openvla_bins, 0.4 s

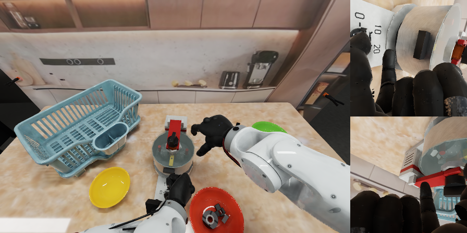R 90 93 502, -37 65 67, 14 75 -65, 62, tips -24 -116 192, -19 -184 191, -10 -141 106, 3 -138 95, 18 -131 88. L -16 255 511, -34 50 80, 51 -61 60, 28, tips -6 135 182, -3 174 179, -14 141 92, 4 140 85, 17 139 82. Camera 615, 0 -70 -71

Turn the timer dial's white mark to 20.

156 141 131 132 104 114 175 128 128 128 128 128 128 128 128 128 128 128 128 128 128 128 128 128 128 128 128 128 78 128 128 128 128 128 128 128 128 128 128 128 128 128 128 128
